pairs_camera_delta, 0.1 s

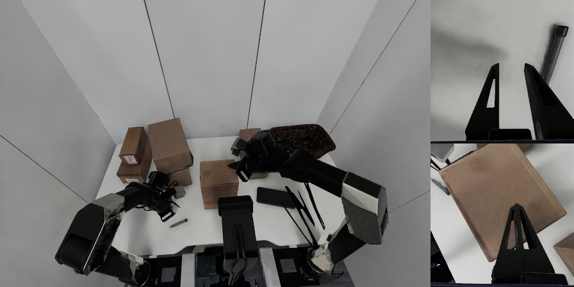R 58 81 655, -68 14 72, 47 -67 58, 0. L -183 283 769, 26 53 81, 51 63 -58, 27. Camera 799, -3 -66 -75

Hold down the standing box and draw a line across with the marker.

R: position x=+0 y=+0 z=+0 | L: position x=+21 y=+17 z=-20 rotation rx=-2.2 ry=-0.1 rz=+7.9 grip=+1
